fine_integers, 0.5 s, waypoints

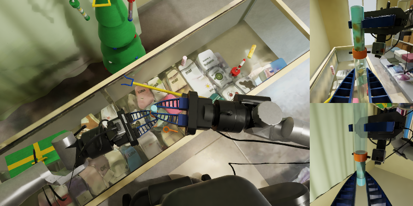R 317 -7 315, 34 94 -1, -94 34 0, 17. L 319 1 218, 17 -98 -1, -98 -17 0, 22. Camera 186 31 910, 25 -6 -97, -25 -97 0
31744,-694,31502,-9545,13582,9530,1651,31880,148,21775,13396,-11274,13359,2179

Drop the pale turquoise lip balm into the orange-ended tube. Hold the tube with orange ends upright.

31759,-765,30841,-9556,13571,9485,0,31888,147,21785,13402,-11254,13365,0
